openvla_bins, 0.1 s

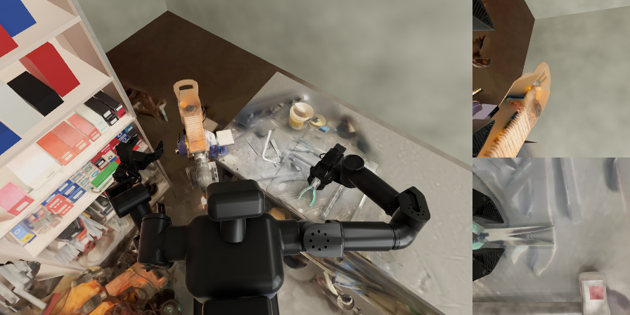R 373 130 1260, 1 51 86, 75 56 -34, 33. L -367 -85 1150, 22 -70 68, 97 21 -10, 103. Camera 1185, 0 -48 -88

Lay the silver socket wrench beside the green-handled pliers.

127 123 121 128 128 127 83 128 128 128 128 128 128 255
